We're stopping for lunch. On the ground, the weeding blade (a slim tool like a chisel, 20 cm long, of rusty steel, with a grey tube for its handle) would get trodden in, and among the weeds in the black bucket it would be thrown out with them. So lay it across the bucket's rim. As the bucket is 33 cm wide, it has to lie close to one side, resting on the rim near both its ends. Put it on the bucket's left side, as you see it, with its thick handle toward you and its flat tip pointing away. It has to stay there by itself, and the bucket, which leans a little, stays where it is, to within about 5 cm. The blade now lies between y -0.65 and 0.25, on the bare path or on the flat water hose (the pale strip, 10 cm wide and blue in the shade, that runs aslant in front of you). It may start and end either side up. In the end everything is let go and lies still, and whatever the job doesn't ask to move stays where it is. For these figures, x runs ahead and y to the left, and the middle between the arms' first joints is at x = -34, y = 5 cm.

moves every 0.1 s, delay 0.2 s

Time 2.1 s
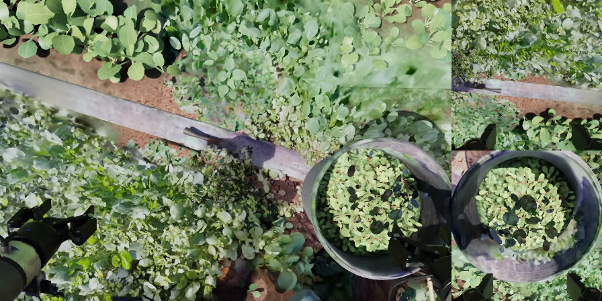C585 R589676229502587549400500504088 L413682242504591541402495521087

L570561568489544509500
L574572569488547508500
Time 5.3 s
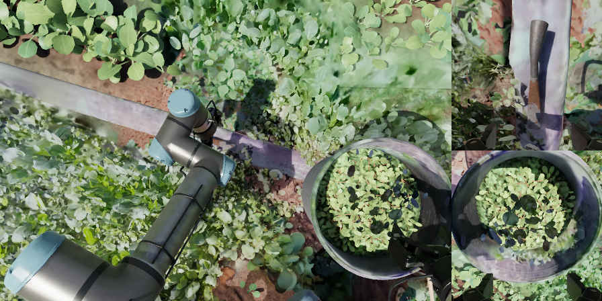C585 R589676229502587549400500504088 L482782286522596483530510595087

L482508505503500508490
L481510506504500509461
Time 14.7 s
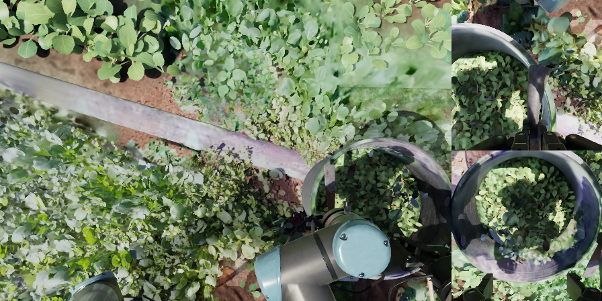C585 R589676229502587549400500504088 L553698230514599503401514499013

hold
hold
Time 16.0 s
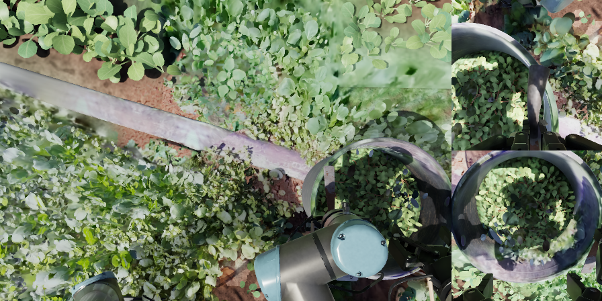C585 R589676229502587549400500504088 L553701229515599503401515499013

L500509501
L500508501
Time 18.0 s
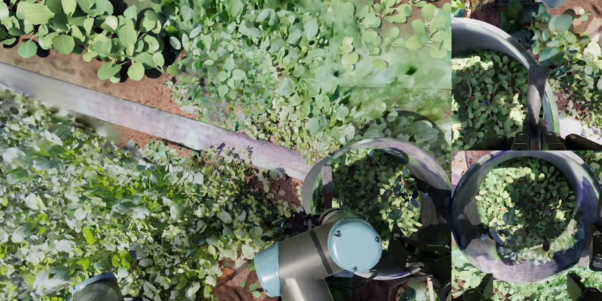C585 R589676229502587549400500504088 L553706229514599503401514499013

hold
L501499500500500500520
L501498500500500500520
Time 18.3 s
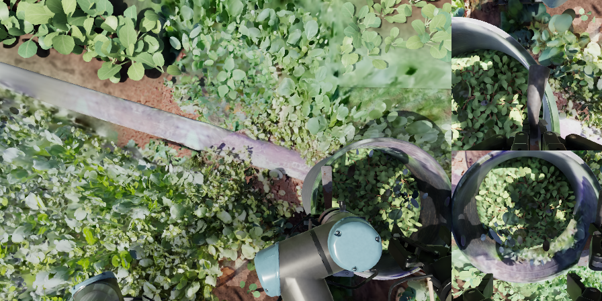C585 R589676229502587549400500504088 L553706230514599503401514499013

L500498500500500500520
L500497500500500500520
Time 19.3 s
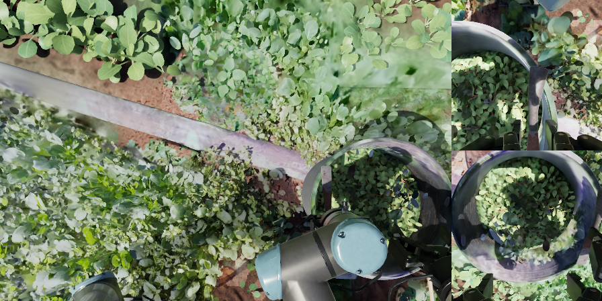C585 R589676229502587549400500504088 L552701229513599503401513499032

L488475501501500499539
L488476501501500499524
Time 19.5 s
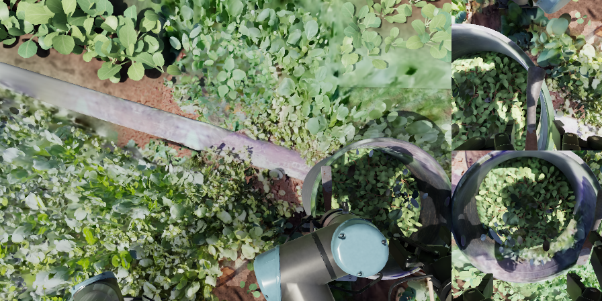C585 R589676229502587549400500504088 L551698229513599503401513499068

L488476501500500499515
L488476500500500500515
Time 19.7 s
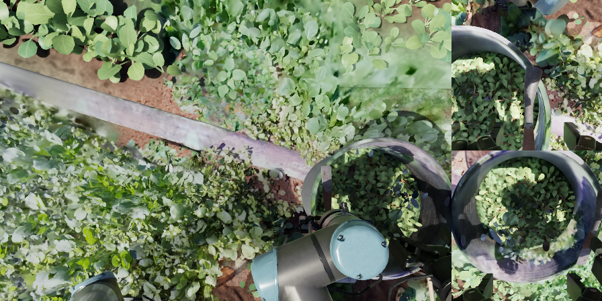C585 R589676229502587549400500504088 L550696229513599503401513499072

L491481500
L493486500
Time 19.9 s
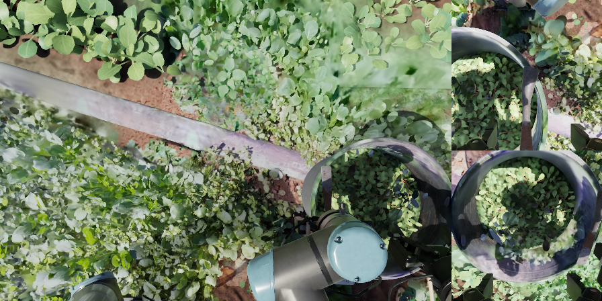C585 R589676229502587549400500504088 L549693230513599503401513499087

L496491500
L497494500
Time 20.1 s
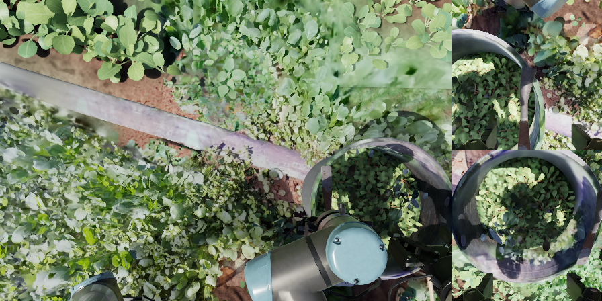C585 R589676229502587549400500504088 L548691229513599503401513499087

L498496500
L499497500
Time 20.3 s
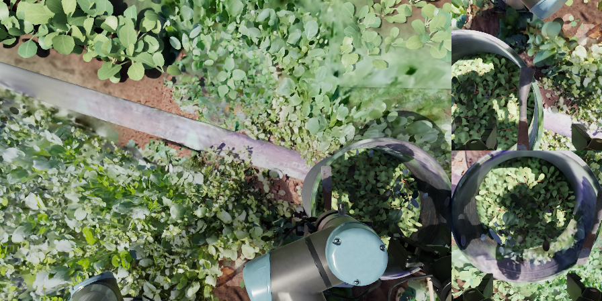C585 R589676229502587549400500504088 L547690229513599503401513499087

hold
hold
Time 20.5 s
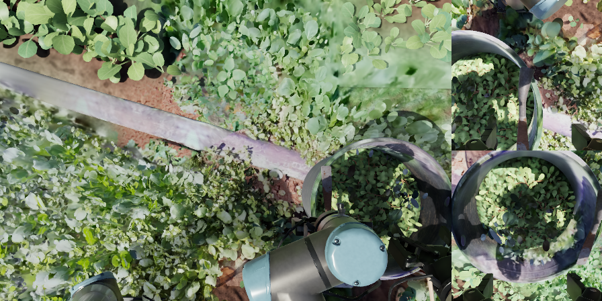C585 R589676229502587549400500504088 L547690229513599503401513499087

hold
hold
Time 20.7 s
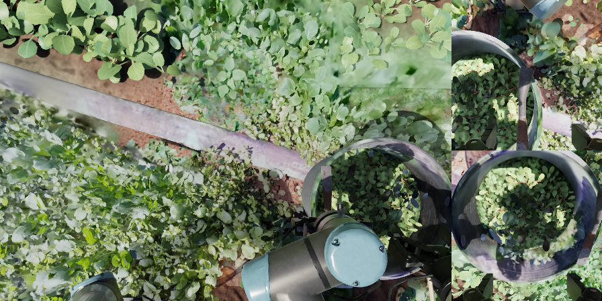C585 R589676229502587549400500504088 L547690229513599503401513499087

hold
hold
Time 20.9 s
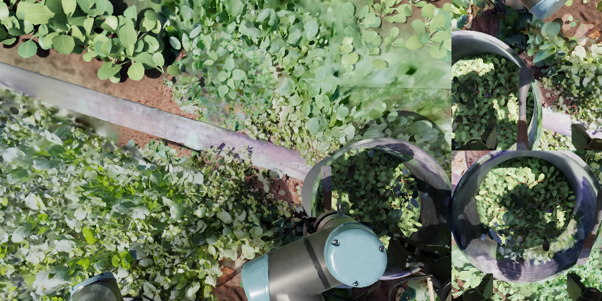C585 R589676229502587549400500504088 L547689229513599503401513499087

hold
hold
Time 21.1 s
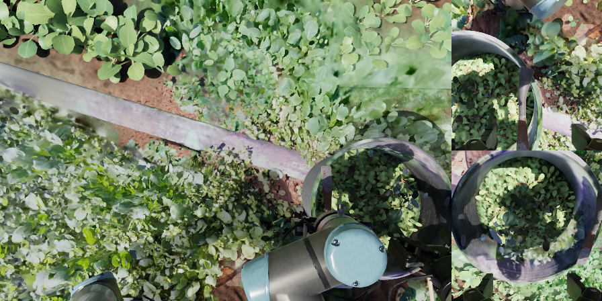C585 R589676229502587549400500504088 L547689229513599503401513499087

hold
hold
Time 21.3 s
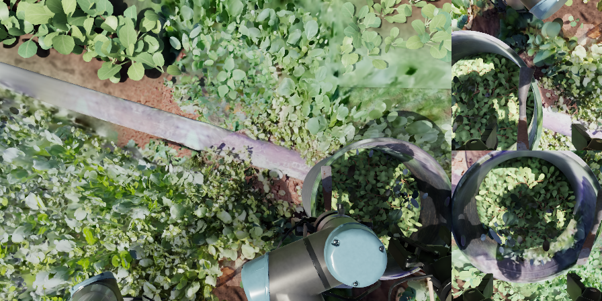C585 R589676229502587549400500504088 L547689229513599503401513499087

hold
hold
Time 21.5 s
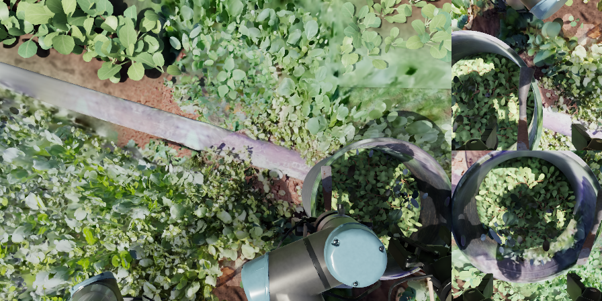C585 R589676229502587549400500504088 L547689229513599503401513499087

hold
hold
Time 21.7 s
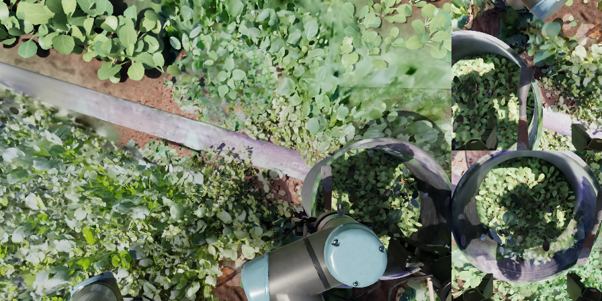C585 R589676229502587549400500504088 L547689229513599503401513499087

hold
hold
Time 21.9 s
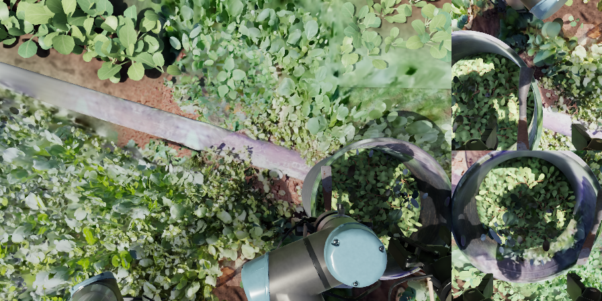C585 R589676229502587549400500504088 L547690229513599503401513499087

done
